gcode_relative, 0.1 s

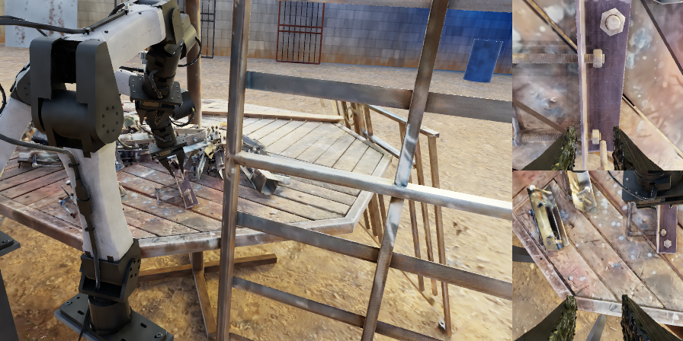R 262 -72 282, 20 50 -85, 80 -58 -15, 31. L 425 1 79, 20 -18 -96, 74 -61 27, 26. Camera -301 -667 519, 80 45 -40, 51 -86 6

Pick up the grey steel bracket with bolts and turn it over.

T1 G91 G1 X0.0 Y0.0 Z0.0 A0.0 B0.0 C0.0 S30.5
T2 G91 G1 X-0.3 Y-0.3 Z-0.2 A0.0 B0.0 C0.0 S26.1
